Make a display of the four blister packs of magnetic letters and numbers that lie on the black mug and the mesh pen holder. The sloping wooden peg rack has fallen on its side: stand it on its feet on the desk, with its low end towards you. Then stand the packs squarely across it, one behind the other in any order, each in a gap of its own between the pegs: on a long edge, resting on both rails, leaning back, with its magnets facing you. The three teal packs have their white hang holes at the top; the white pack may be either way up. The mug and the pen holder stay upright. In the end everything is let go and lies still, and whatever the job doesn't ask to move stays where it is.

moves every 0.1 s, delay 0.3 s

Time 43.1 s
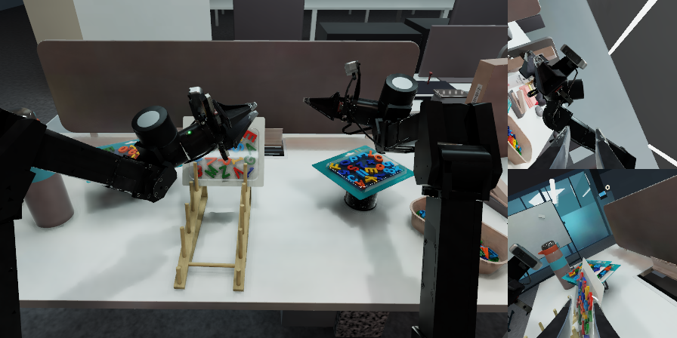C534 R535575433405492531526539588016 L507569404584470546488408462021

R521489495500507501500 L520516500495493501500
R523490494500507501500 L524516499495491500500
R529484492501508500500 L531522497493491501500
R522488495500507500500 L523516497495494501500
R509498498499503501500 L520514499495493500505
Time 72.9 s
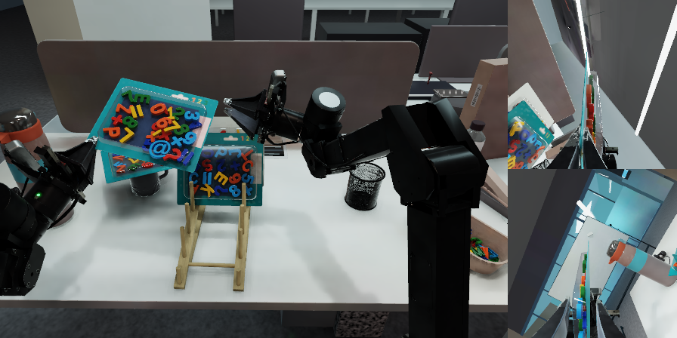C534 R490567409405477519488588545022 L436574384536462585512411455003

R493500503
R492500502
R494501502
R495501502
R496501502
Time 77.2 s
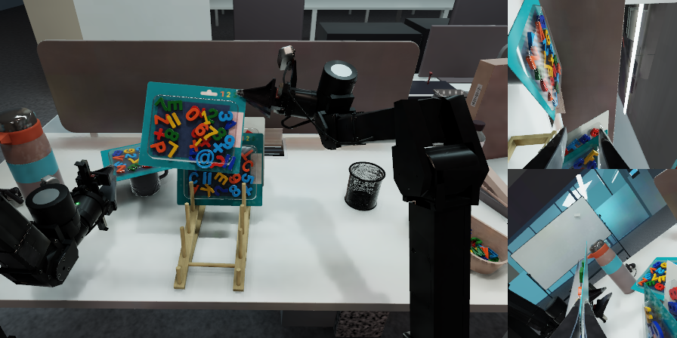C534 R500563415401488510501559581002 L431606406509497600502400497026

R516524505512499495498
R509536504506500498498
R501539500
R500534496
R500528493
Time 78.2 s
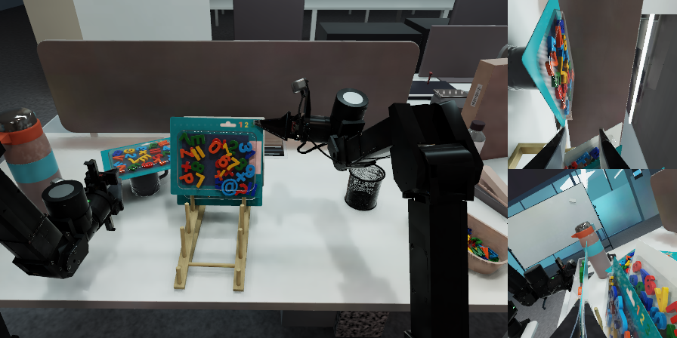C534 R506583415401492508503543590002 L430609408506501600501400501026

R499514496
R500514496
R500516496
R500513497
R500511497
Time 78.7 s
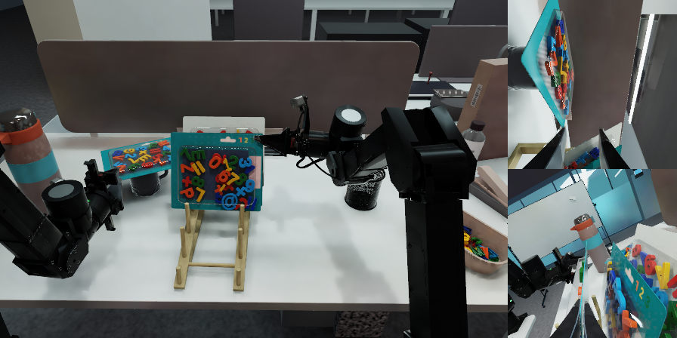C534 R506590413401492507503542590002 L430609408506501600500400501026

R500511497
R500512497
R500512498
R500509498
R500507499499500499515
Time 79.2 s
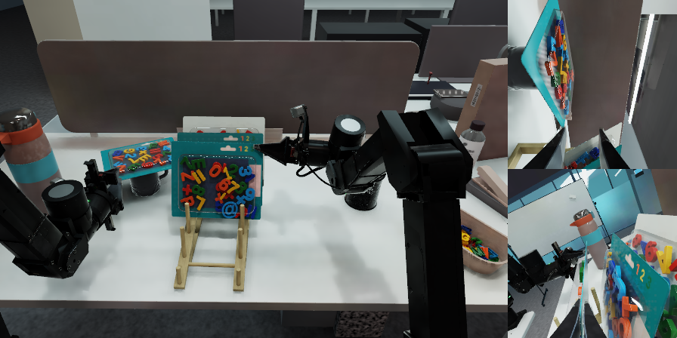C534 R506594411401492507503542590002 L430609408506501600500400501026

R500505500499500499515
R500504500498500499512
R500503500
R500503500
R500502499
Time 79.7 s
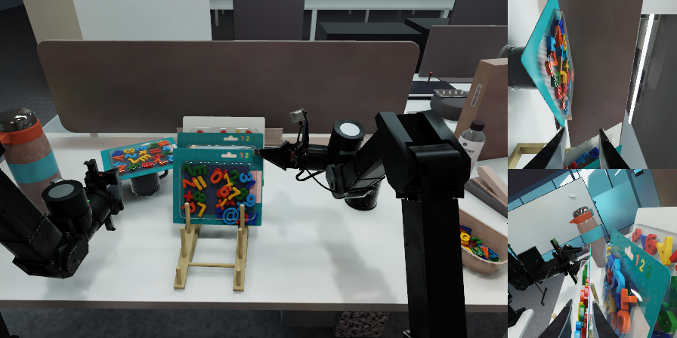C534 R506596411401492507503542591016 L430609408506501600500400501026

hold
hold
hold
hold
hold
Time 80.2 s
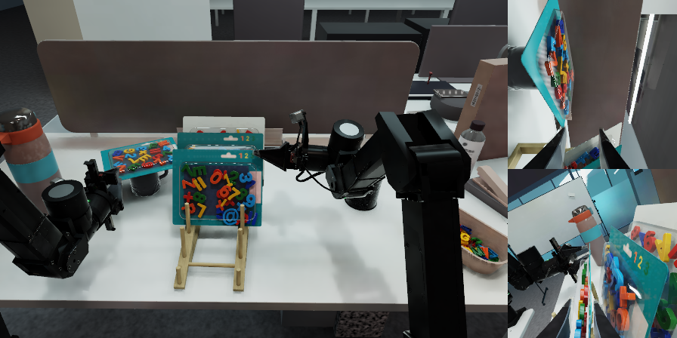C534 R506596411401493507503543590017 L430609408506501600500400501026

R515501499500503500500 L498513504
R530501499500507500500 L497526509500501500500
R528500500501506500500 L498522507
R517484503496503502500 L498516509503502500500
R507470504489500504500 L497518512504502500500
R505471504490500504500 L497518510
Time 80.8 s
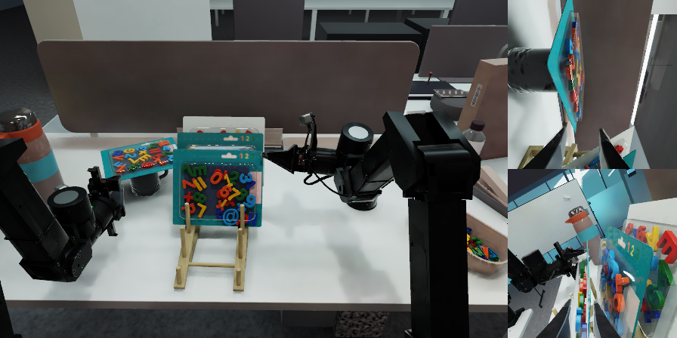C534 R514597411401493514510543590017 L429617410506504600501400503026

R500470506489499504500 L499505509
R495469508487498505500 L499496510
R493468508487497505500 L498497510
R491467507486497505505 L498502510
R490465508485497505505 L498504510
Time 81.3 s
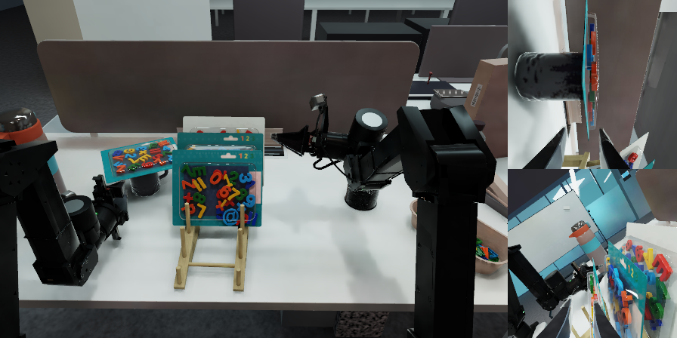C534 R515584413402489514506557582017 L429621416508499600500400499026

R491468508486498505500 L498505509
R491466508485498505500 L498505509
R491464509484498506500 L498504509
R492468508486498506500 L498504508
R492468508486498506500 L498504506
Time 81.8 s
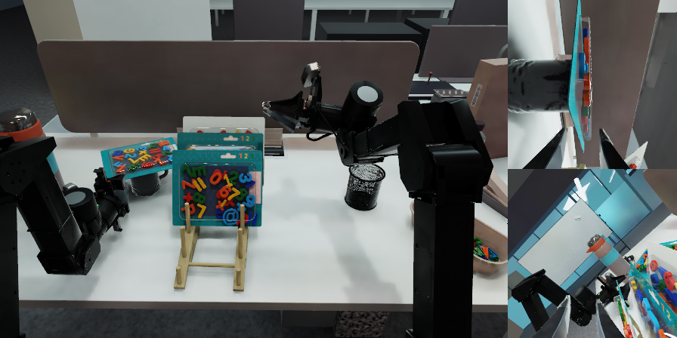C534 R510569416402485511497572569022 L428621421508499600500400499026

R491467509484497506500 L499504505
R492472509485498505500 L499504504
R495487507490499503500 L500504503
R499499506495500502500 L500504502
R500502505497501501500 L500503500499500500473
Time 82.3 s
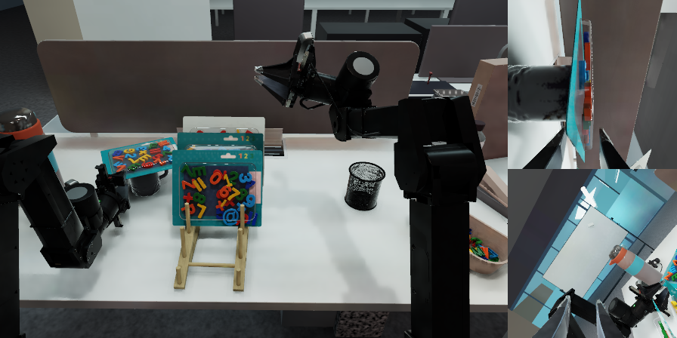C534 R506552418403479510487583554022 L427621424508499600500400499026

R500501504 L500503500499500500473
R500500504 L499504499499500500486
R501499503 L500502499
R500500502
hold
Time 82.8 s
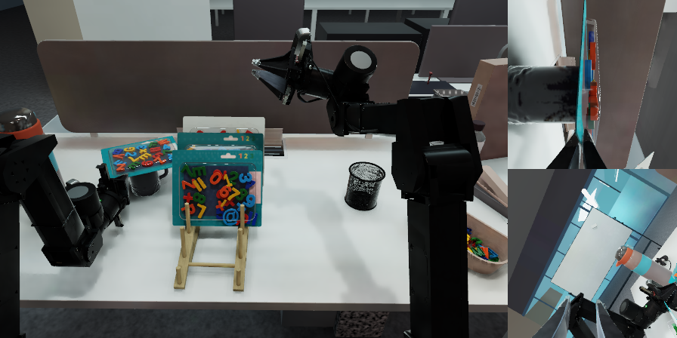C534 R505552419403479510487586550022 L427622424508501600500400500003

L501488504
L502475508
L499466513500495501498
L494462515502490501498
L484469503503486502498
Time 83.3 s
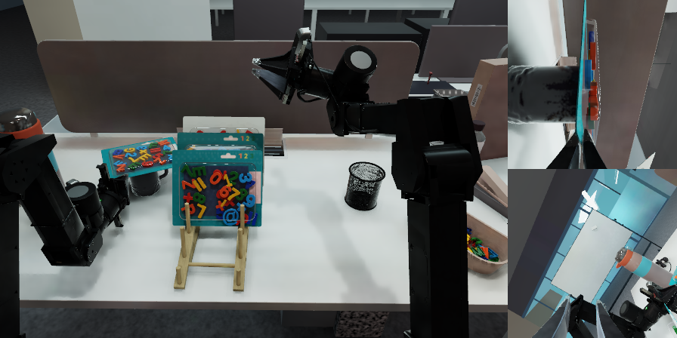C534 R505551420403478511486586550022 L427619425508502600500400502003

L475475490504484503498
L478471481506489502498
L485466478507496501498
L491462476509501501498
L498463477509506503498
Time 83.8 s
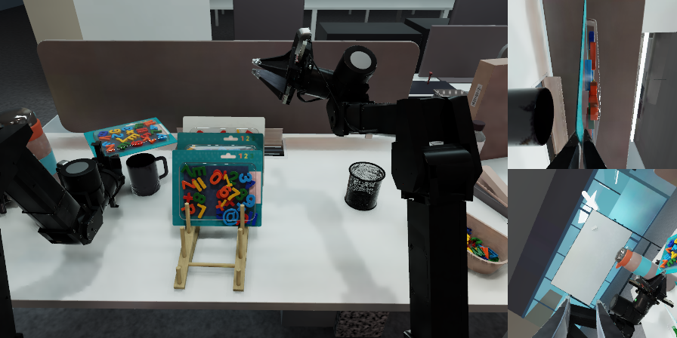C534 R505552420403478511487586550022 L421607425490498599503400498003

L504463477510510504498
L507466481510511504498
L515469483510513506498
L522471483510515508498
L530473481511517510498
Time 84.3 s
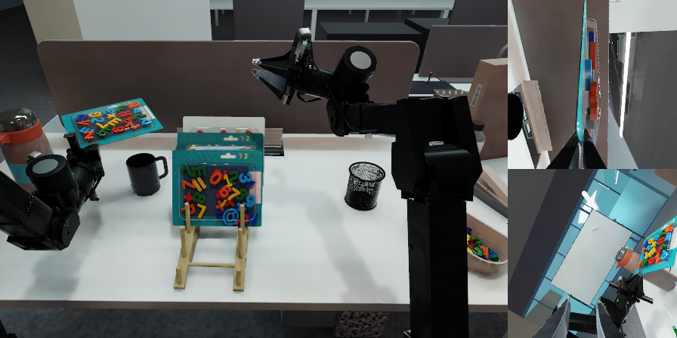C534 R505552420403478511487586550022 L419592414498486599505401486003

L533475479511517510498
L523482485508512507498
L524482485508512507498
L528482484509514508498
L521484487508510507498
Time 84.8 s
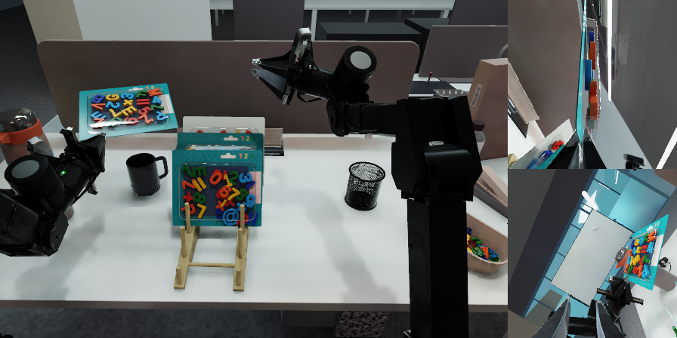C534 R505552420403478511487586550022 L431583407524476594510404473003

L521485487508510507498
L520486488507509506498
L521486487508510506498
L514488491506507504498
L510489493506505503498
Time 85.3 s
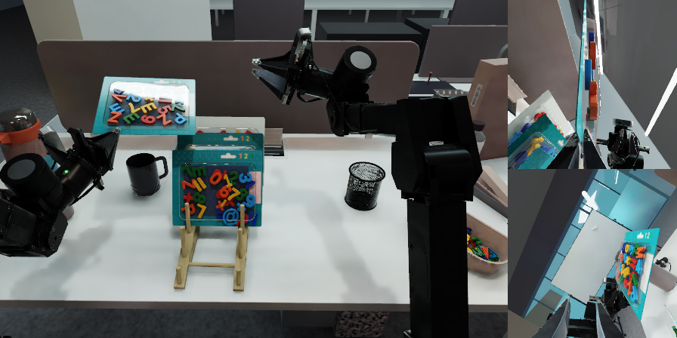C534 R505552420403478511487586550022 L440579402542471586513408463003

L510489494505505503498
L510488493506505503498
L509489494505504503498
L508490495505503503498
L507490495505503503498
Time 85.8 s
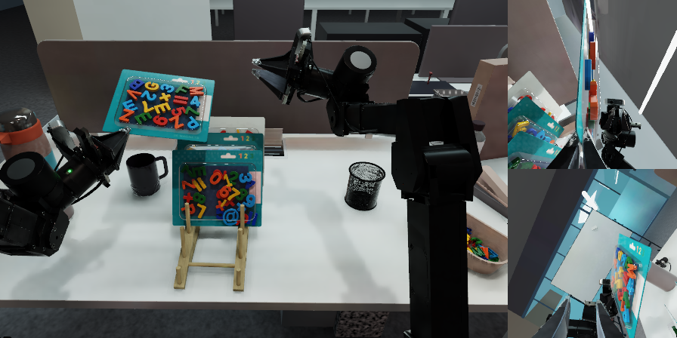C534 R505552420403478511487586550022 L446576398553470579513411457003

L507491495504503502498
L507491495504503502498
L504492497504502502498
L502493499503501501498
L501493499
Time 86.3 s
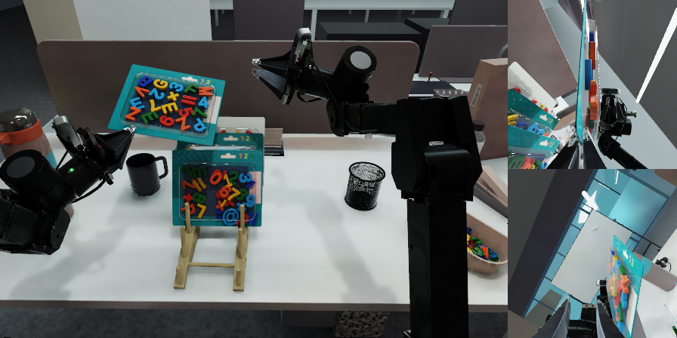C534 R505552420403478511487586550022 L450575396559469575514413453003

L500494500
L500495500
L500494500
L500495500
L499497500
